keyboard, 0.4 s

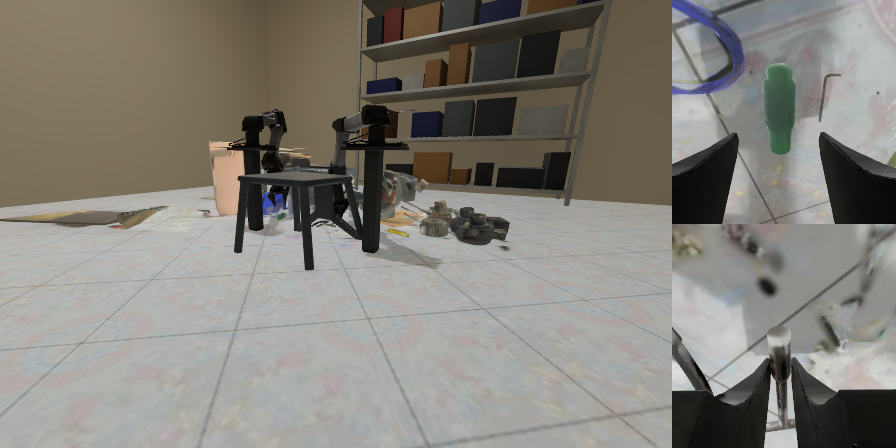R 19 329 1448, 18 98 13, 85 -8 -51, 16. L -324 276 1608, 18 92 36, 98 -14 -13, 62. Camera 366, 0 24 97, 100 -1 0

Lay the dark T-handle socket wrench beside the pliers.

R> a2 f14 s1 x16 L> d5 f40 s5 x1
